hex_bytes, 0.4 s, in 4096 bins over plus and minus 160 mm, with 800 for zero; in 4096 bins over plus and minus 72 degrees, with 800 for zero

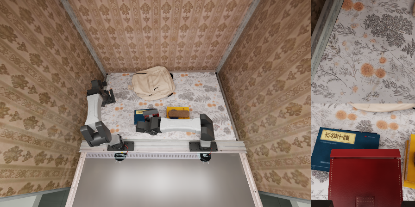R -47 815 277, -8 80 60, 99 -3 17, 24. L -382 789 449, -14 90 41, 95 0 31, 73. Camera 956, -3 87 50, 100 4 0

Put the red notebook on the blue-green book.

7315358517F480D84AFFF800800800800800800042
